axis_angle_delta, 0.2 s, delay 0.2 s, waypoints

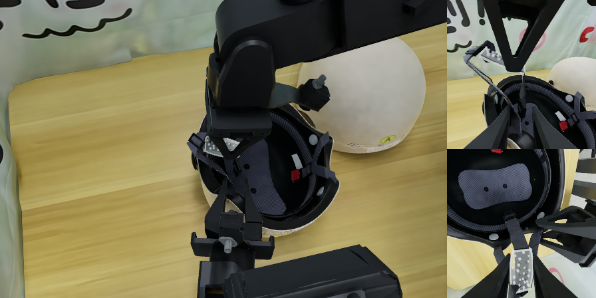R 280 3 240, -32 16 -93, -94 10 34, 25. L 232 4 196, 95 -26 -20, -26 -97 4, 25. Camera 120 45 726, 30 -6 -95, -21 -98 0

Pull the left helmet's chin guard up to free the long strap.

right position: 0.0 0.0 0.0; rotation: 0.81 -0.12 0.57 0.4; gripper: 1.9
left position: 0.2 -1.1 -1.2; rotation: 0.70 0.67 -0.26 2.7; gripper: 2.5
